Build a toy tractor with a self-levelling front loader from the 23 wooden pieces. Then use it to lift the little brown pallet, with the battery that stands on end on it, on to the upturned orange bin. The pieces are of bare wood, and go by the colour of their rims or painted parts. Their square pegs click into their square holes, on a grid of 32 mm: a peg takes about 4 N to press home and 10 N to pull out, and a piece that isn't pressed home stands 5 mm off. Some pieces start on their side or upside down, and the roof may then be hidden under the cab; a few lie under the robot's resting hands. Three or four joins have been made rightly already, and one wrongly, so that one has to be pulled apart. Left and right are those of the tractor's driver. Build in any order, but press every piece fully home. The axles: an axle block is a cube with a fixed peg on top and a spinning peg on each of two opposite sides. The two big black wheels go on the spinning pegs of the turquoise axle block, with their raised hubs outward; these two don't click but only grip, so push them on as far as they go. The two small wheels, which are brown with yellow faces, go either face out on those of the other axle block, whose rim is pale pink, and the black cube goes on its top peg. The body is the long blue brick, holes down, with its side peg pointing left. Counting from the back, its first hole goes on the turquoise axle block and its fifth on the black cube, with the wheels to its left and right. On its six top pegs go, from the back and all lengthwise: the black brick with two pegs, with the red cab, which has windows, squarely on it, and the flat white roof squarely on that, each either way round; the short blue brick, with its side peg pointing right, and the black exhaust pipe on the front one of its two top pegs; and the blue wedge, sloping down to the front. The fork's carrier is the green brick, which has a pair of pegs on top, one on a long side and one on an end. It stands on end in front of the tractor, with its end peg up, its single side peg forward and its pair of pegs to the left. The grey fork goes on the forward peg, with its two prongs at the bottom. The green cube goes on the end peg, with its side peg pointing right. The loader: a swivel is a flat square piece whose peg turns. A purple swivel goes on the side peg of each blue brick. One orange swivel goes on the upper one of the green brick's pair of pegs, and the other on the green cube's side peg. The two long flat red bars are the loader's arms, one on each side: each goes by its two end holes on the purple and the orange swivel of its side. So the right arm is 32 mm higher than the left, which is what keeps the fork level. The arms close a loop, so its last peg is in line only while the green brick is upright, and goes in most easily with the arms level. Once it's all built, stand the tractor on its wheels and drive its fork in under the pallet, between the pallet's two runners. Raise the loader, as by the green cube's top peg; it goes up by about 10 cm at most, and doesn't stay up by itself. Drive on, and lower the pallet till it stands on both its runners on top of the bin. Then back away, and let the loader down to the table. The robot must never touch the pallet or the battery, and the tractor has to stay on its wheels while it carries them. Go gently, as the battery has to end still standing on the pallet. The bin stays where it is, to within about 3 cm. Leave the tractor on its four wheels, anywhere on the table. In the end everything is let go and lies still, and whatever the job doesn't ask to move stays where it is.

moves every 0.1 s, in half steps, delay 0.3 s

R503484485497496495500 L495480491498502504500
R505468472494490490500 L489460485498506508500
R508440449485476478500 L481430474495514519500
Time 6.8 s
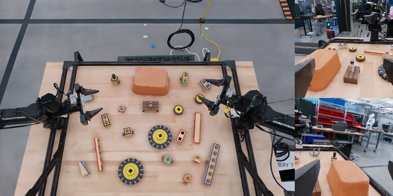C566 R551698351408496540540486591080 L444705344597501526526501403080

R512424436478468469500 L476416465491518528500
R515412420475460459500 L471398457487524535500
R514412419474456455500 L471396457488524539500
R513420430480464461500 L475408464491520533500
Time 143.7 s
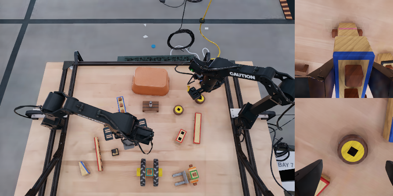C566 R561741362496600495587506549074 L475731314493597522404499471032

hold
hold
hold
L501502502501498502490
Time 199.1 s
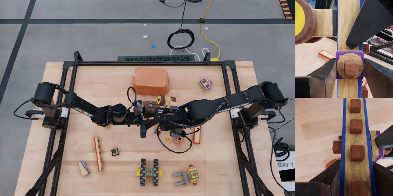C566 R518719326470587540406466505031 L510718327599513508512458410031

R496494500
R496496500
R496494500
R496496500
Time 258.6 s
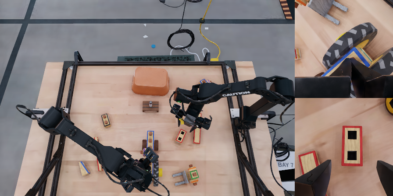C566 R540738313482588455410504544053 L501722270550586496440531426000

L497514502
L498512501
L497516502
L497514502502500503500
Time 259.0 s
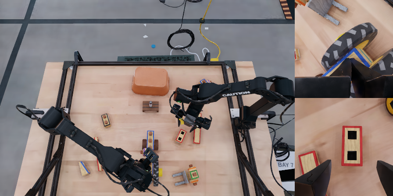C566 R540738313482588455410504544053 L501723270551586496440531426000

L497512502
L498510501
L498510501
L497510499
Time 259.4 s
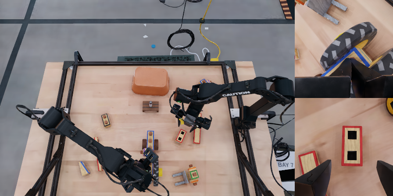C566 R540738313482588455410504544053 L501724270550586496440531426000

L498510501
L497510502
L497510502
L497512502
L500478500500500500540
L502444496499500498540
L479442528504506507540
L455454562507512517525
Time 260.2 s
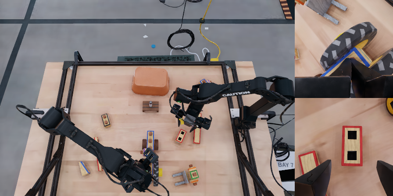C566 R540738313482588455410504544053 L501724270551586496440532426004

L433488593510518529512
L419510605509524536500
L412524609502528540500
L414528608493530541500
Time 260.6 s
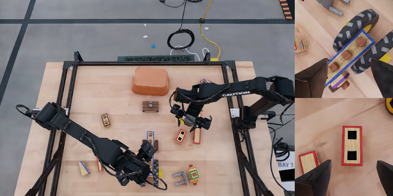C566 R540738313482588455410504544053 L495715278543590497435529430051

L415530606479530535500
L417530605468530529500
L417534605459526516500
L416534603454522508500
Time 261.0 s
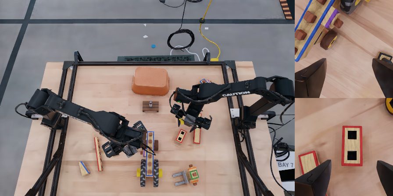C566 R540738313482588455410504544053 L479719299516598489418507444054

L417538602452516493500
L419536601452510484500
L421540600460504474500
L422544597465498471500
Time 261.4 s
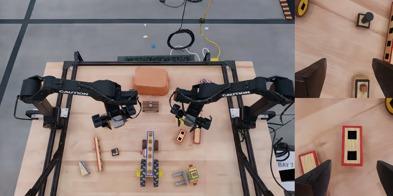C566 R540738313482588455410504544053 L462725319503591459410484459054

L435548576475496475500
L448548559483496478500
L475542521490498487500
L496536493495498496500
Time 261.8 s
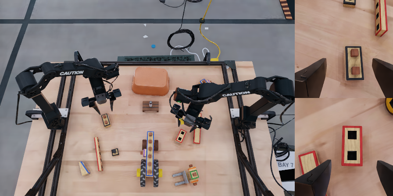C566 R540738313482588455410504544053 L447733338517575435407490465054

L506520485
L502508495
hold
hold
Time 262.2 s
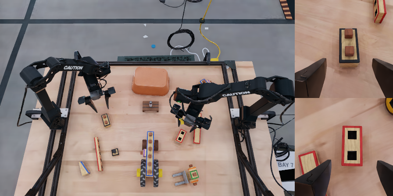C566 R540738313482588455410504544053 L443740342523569431407495464054

hold
L503516485
L505532472
L511544459
L518546458
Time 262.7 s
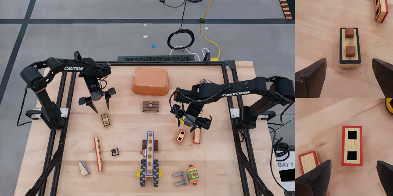C566 R540738313482588455410504544053 L443741341523568431407495464054

L514536464
L510526473
L505514488
L502506496
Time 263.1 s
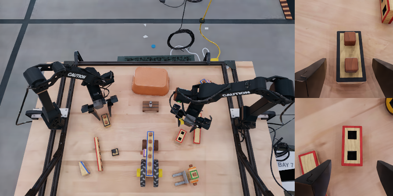C566 R540738313482588455410504544053 L445749334523569431407495464054

hold
hold
hold
L500500500498498501460
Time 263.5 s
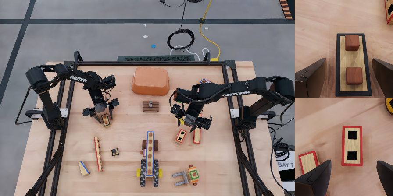C566 R540738313482588455410504544053 L446752332523569431407495463054

L500500500498498501460
L500500500500500500460
L500500500500500500470
L500500500500500500470
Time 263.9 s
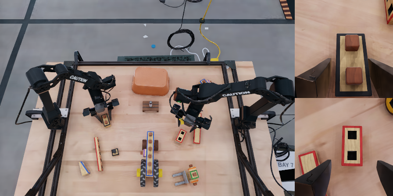C566 R540738313482588455410504544053 L446752331523569431407495463037

L500498500500500500470
hold
hold
hold
hold
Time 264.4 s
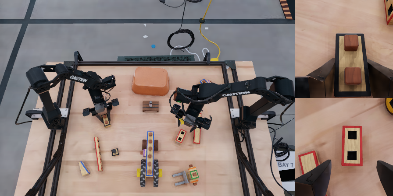C566 R540738313482588455410504544053 L446752331523568431407495463031

L500480500
L501460502
L520434482500502500490
L538422462500506500490
L563418441502512499490
L578424431502514499490
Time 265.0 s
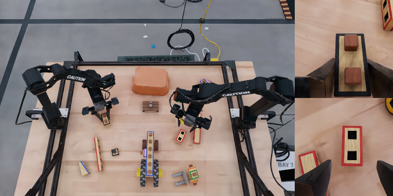C566 R540738313482588455410504544053 L447746331523569431407495464031

L585428422502518499490
L587432423500518500490
L588438420502520499490
L588440420501520497490
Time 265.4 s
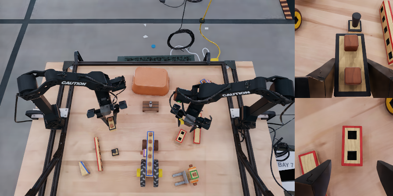C566 R540738313482588455410504544053 L460731319518569430404496471031

L590444419499520498490
L590448419498518501490
L587454418498516501490
L585460419498514501490
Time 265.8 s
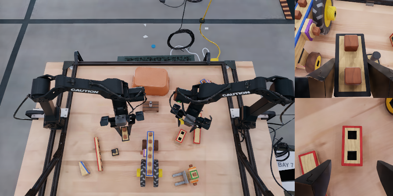C566 R540738313482588455410504544053 L478719303508570429401496485031

L576476432499512498490
L562492444500508500490
L537516468
L516528484498502501490
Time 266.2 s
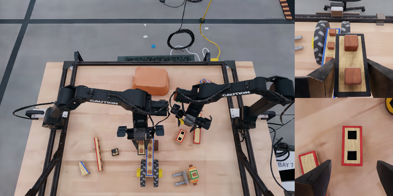C566 R540738313482588455410504544053 L495711287500569428400496496031

L505522497
L503510501
hold
hold
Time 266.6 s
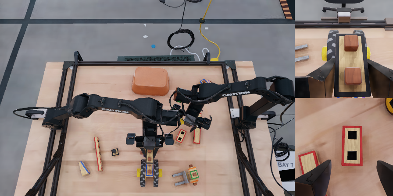C566 R540738313482588455410504544053 L502714281498569428400495499031

hold
L500508484
L498516469
L499524457
L498526453501502502490
L499522462
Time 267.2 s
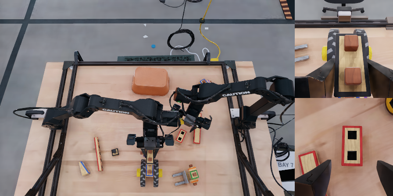C566 R540738313482588455410504544053 L502715279497569427400495499032

L498518471
L499508487
L501504497
hold
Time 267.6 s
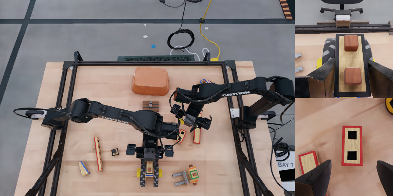C566 R540738313482588455410504544053 L501720271496569428400495500032

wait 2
L500500500
L500502500
L500504500498498501490
L500504500
L500506500
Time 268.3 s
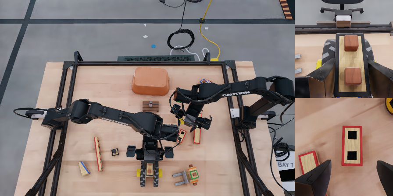C566 R540738313482588455410504544053 L501721270496569428400494500032

L500508500
L498512501
L499510498
L500510500
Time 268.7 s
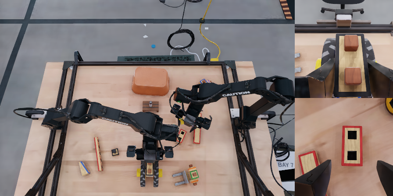C566 R540738313482588455410504544053 L502722270497569427400494499032

L498512501
L498516504502500503490
L499516503
L498510501
